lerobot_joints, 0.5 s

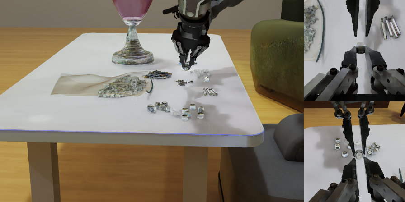R joints -68 69 -7 85 -12 11 -37, 269 124 98, 16 89 -43, 98 -10 16, 13. L joints 29 -26 55 -101 -8 -2 27, 274 153 92, 7 -59 -80, -98 10 -16, 14. Camera 286 1347 365, 6 -95 -30, -100 -7 0
{"right_j1.pos": -67.5, "right_j2.pos": 69.1, "right_j3.pos": -7.3, "right_j4.pos": 85.1, "right_j5.pos": -12.1, "right_j6.pos": 11.1, "right_j7.pos": -37.1, "right_grip.pos": 15, "left_j1.pos": 28.5, "left_j2.pos": -25.6, "left_j3.pos": 54.8, "left_j4.pos": -100.5, "left_j5.pos": -8.1, "left_j6.pos": -1.9, "left_j7.pos": 26.6, "left_grip.pos": 16}

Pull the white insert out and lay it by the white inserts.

{"right_j1.pos": -66.6, "right_j2.pos": 70.7, "right_j3.pos": -8.0, "right_j4.pos": 83.6, "right_j5.pos": -12.8, "right_j6.pos": 10.9, "right_j7.pos": -36.6, "right_grip.pos": 12, "left_j1.pos": 28.5, "left_j2.pos": -25.6, "left_j3.pos": 54.7, "left_j4.pos": -100.5, "left_j5.pos": -8.0, "left_j6.pos": -1.8, "left_j7.pos": 26.6, "left_grip.pos": 0}
